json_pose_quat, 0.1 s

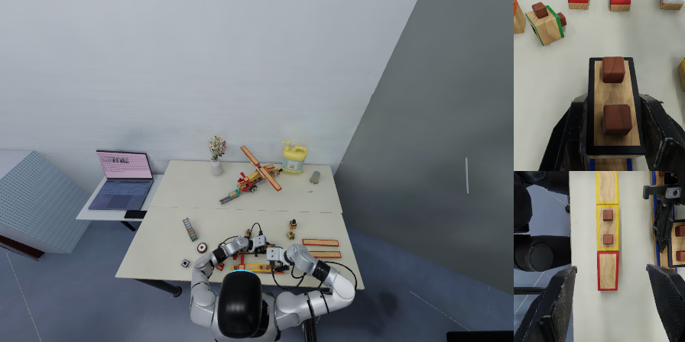R 190 -115 151, 0 44 -90, 100 -2 -1, 51. L 287 -93 43, 5 -87 -50, -100 -5 0, 31. Camera -57 -44 1066, 65 2 -76, 3 -100 -1
{"right": {"position": [0.190, -0.115, 0.151], "rotation": [0.160, -0.696, -0.682, -0.160], "gripper": 0.051}, "left": {"position": [0.287, -0.093, 0.043], "rotation": [0.343, 0.627, -0.597, 0.364], "gripper": 0.031}}

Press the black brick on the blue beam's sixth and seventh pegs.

{"right": {"rotation": [0.160, -0.696, -0.681, -0.160], "gripper": 0.052}, "left": {"position": [0.287, -0.091, 0.038], "rotation": [0.342, 0.630, -0.596, 0.362], "gripper": 0.000}}
